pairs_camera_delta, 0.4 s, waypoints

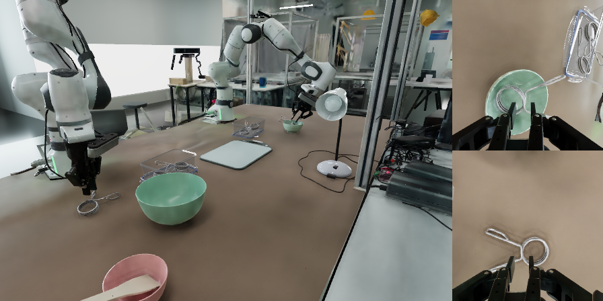R -424 120 813, 1 94 35, -15 35 -92, 26. L 412 -189 1571, -46 75 48, -83 -56 7, 26. Camera 465, -1 -93 -36

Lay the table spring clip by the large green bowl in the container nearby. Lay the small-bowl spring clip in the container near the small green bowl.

R: position x=+1 y=+31 z=+13 rotation rx=+0.1 ry=-0.1 rz=+0.1 grip=-1 | L: position x=-11 y=+16 z=+9 rotation rx=-0.1 ry=-0.1 rz=+0.0 grip=+1
